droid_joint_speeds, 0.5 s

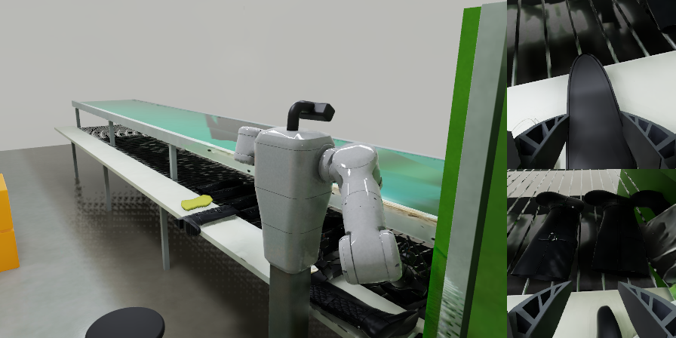R joints -156 -54 92 -136 39 11 -35, 241 -282 111, 76 -13 -64, -17 -99 0, 53. L joints 15 -72 59 -122 -101 -37 68, 240 56 28, 55 -21 -81, -36 -93 0, 58. Camera -867 -767 785, 65 72 -25, 75 -67 0

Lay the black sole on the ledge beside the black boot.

[0.00, 0.00, 0.00, 0.00, 0.00, 0.00, 0.00, 0.40, 0.04, 0.00, 0.00, 0.05, 0.01, 0.00, -0.02, 0.81]
